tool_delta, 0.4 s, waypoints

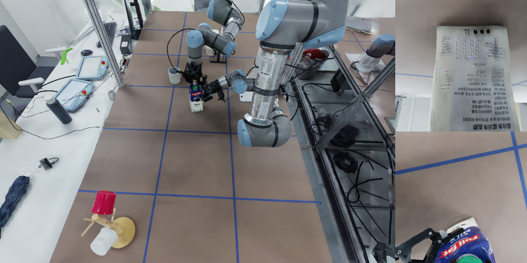R -13 823 917, 0 100 0, -96 0 27, 34. L -17 911 933, -91 37 -18, 21 3 -98, 82. Camera 1028, 0 81 58, 100 0 0

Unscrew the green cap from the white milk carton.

R499499497500501457466 L500500500500500500499
